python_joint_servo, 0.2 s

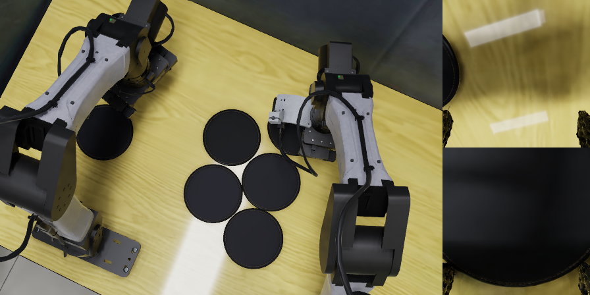R joints 20 121 87 -56 0 -82, 370 -91 14, 1 0 -100, 98 21 1, 94. L joints 2 98 66 -57 0 -73, 303 244 60, 3 0 -100, 96 -27 3, 94. Camera 62 -20 1059, 19 8 -98, 40 -92 0
right.servo_j([0.357, 2.118, 1.526, -0.970, 0.006, -1.437])
right.gripper.move(0.094)
left.servo_j([0.043, 1.711, 1.160, -0.992, 0.000, -1.266])
left.gripper.move(0.094)

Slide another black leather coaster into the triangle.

right.servo_j([0.362, 2.114, 1.523, -0.969, 0.001, -1.407])
left.servo_j([0.192, 1.634, 1.072, -0.973, 0.001, -1.240])
